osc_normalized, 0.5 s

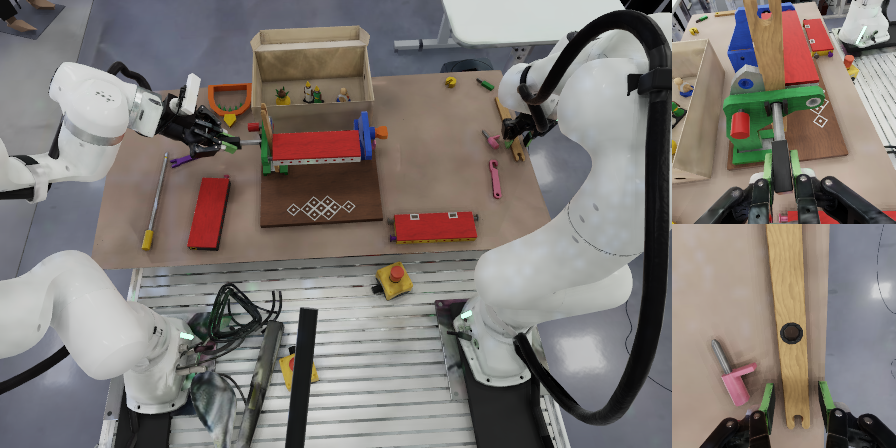R 464 -566 18, 0 0 -100, 2 -100 0, 49. L 394 194 177, -2 -77 -64, -100 2 0, 17. Camera -193 -21 939, 43 -2 -90, -7 -100 -1

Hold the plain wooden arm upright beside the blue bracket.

[-0.002, -0.001, -0.020, 0.006, -0.005, 0.008, 0.88, 0.000, 0.000, 0.000, 0.000, 0.000, 0.000, 0.99]
